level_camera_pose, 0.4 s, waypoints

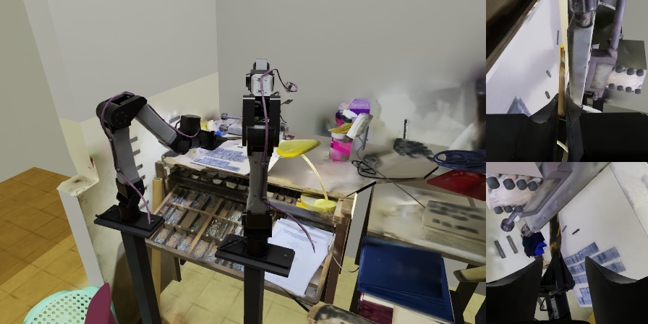R 46 402 1116, 12 70 70, 40 61 -68, 50. L -84 521 1184, 51 25 82, 13 -97 21, 6. Camera 683, 0 47 88, 100 0 0
R511601529512570570540561432050 L479630546551525582513403521006

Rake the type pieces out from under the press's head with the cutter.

L480630547552525582514403520000
